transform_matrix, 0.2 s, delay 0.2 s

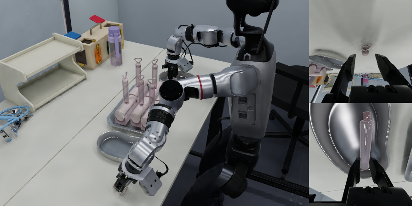R 321 -213 18, -1 1 -100, 32 95 0, 20. L 235 407 41, 39 -8 -92, 16 99 -2, 47. Camera -73 907 735, 32 -75 -58, -92 -40 0
right matrix: -0.948 0.318 -0.006 0.321 0.318 0.948 0.006 -0.213 0.008 0.004 -1.000 0.018; gripper: 0.020
left matrix: -0.907 0.157 0.392 0.235 0.135 0.987 -0.082 0.407 -0.400 -0.022 -0.916 0.041; gripper: 0.047

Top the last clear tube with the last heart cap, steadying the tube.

right matrix: -0.948 0.319 -0.005 0.321 0.319 0.948 0.007 -0.213 0.007 0.005 -1.000 0.018; gripper: 0.009
left matrix: -0.898 0.174 0.403 0.240 0.155 0.985 -0.080 0.407 -0.411 -0.009 -0.912 0.044
